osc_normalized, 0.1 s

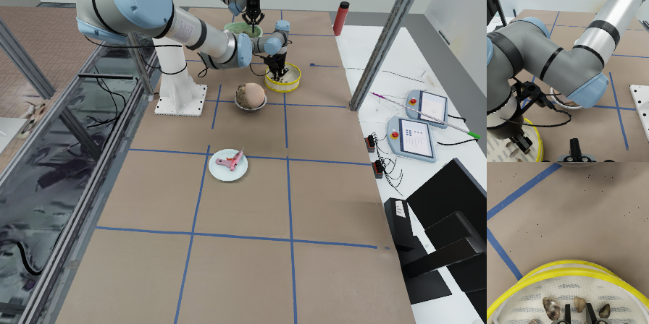R 548 173 49, 1 1 -100, -81 58 0, 22. L 394 252 297, 5 -71 -71, -100 -7 0, 0. Camera 422 -1139 995, -3 58 -82, 100 6 0

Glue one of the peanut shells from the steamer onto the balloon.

[0.000, 0.000, -0.003, 0.000, 0.000, 0.000, 0.48, 0.000, 0.000, 0.000, 0.000, 0.000, 0.000, 1.00]
